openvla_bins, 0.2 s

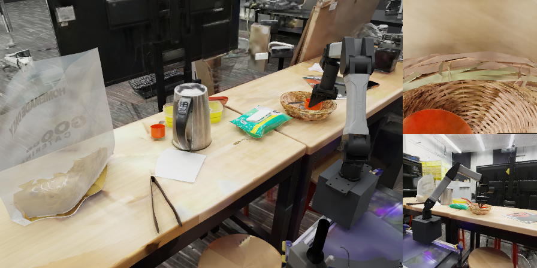R 478 -130 1421, -8 86 50, -36 44 -82, 6. Camera 679, 0 -85 -52

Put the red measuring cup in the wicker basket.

128 128 128 128 128 128 0
